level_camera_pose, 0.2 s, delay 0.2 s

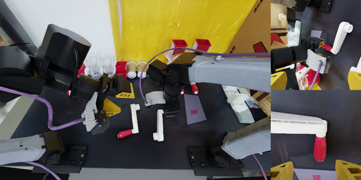R 141 462 263, 7 100 6, -7 -5 100, 46. L -32 291 178, 80 60 -2, -59 79 -18, 66. Camera 553, 0 79 61, 100 0 0
R535616316507600506493495600046 L492573295580560498441579482066

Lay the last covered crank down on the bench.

R535614316507599508493492599046
